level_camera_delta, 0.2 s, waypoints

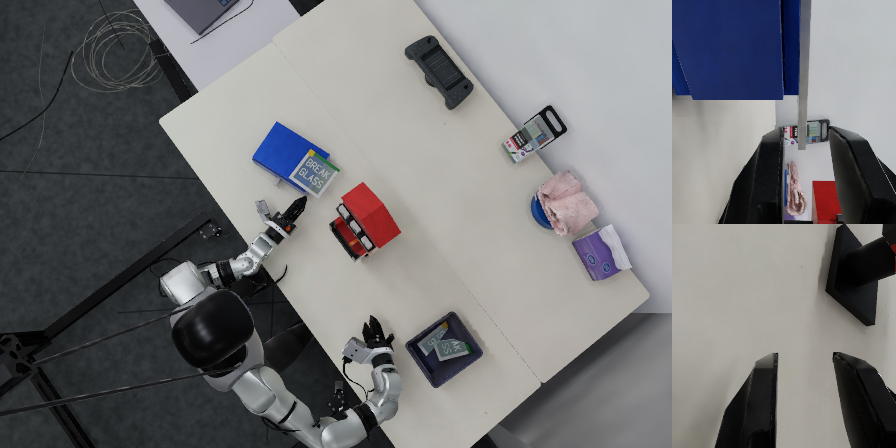R 84 1411 -36, -23 58 78, 45 -65 61, 24. L -83 1431 274, 63 2 77, 2 -100 1, 20. Camera 1504, 0 99 15, 100 0 0

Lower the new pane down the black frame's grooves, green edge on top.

R500500499500500500500 L508502510500501500501
